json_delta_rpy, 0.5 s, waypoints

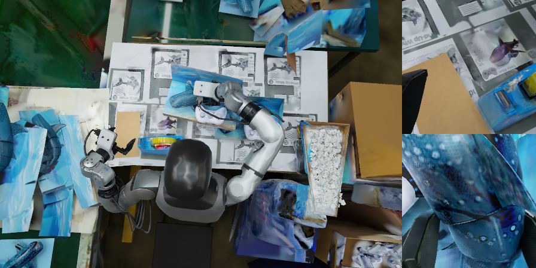R 338 -10 197, 17 46 -87, 99 -6 16, 50. L 155 274 197, 74 -33 -58, -38 -92 2, 82. Camera 15 -24 1111, 19 2 -98, 11 -99 0

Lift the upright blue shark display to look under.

{"right": {"position": {"x": 4.2, "y": 103.0, "z": -32.5}, "rotation": {"roll": 0.1, "pitch": -0.4, "yaw": 1.9}, "grip": 0.11}, "left": {"position": {"x": 0.0, "y": 0.1, "z": 0.0}}}
